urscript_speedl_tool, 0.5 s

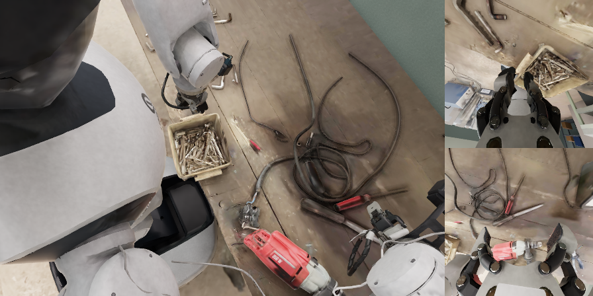R 334 555 30, 44 82 36, 65 -1 -76, 120. L -77 679 352, -9 99 9, 71 13 -69, 16. Camera 775, 0 94 33, 100 0 0

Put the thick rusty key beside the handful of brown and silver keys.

speedl(in_tool([0.000, 0.000, 0.000, 0.00, 0.00, 0.00]), a=5) # right
rq_move(0) # right
speedl(in_tool([-0.039, 0.077, 0.003, -0.11, -0.02, -0.11]), a=5) # left
rq_move(222) # left
